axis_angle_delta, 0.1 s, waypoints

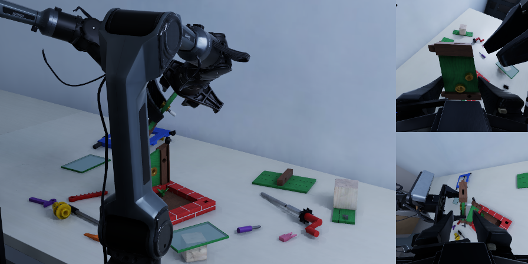R 356 -67 260, 42 75 -51, 44 -66 -61, 43. L 375 1 208, 37 -56 -74, -83 -56 0, 76. Camera -577 -894 577, 73 61 -31, 64 -77 0

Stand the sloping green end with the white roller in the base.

right position: 1.0 1.8 -1.1; rotation: 0.70 -0.04 -0.72 0.8; gripper: 4.4
left position: 0.0 0.1 -0.1; rotation: 0.83 0.39 -0.41 0.8; gripper: 3.5
